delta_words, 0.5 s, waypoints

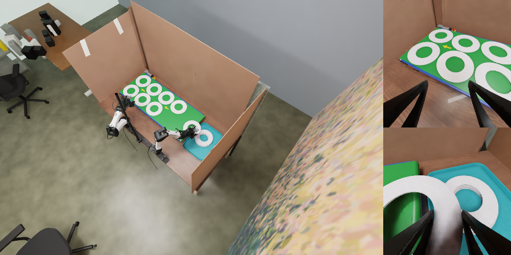R 46 1894 899, 65 62 43, 55 0 -84, 49. L -685 1789 1249, 22 54 81, 97 0 -26, 72. Camera 2001, 0 89 45, 100 0 0

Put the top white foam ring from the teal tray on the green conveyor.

R left 69 up 4 away 51 tipaway 1 ccw 13 tipright 1 close 4 L right 0 tipaway 0 open 1
